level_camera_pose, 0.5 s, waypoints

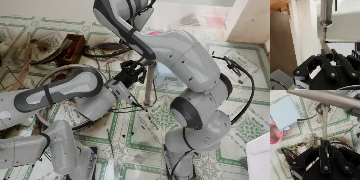R -28 574 595, 15 99 -1, -45 6 -89, 12. L 27 569 490, 67 -2 74, -74 -5 67, 27. Camera 1131, -2 86 52, 100 2 0
R493643399515599499455506411012 L507642372567498574426495567027

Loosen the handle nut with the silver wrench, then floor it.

R495644397514599498455504411000 L507642372567498574426496567000
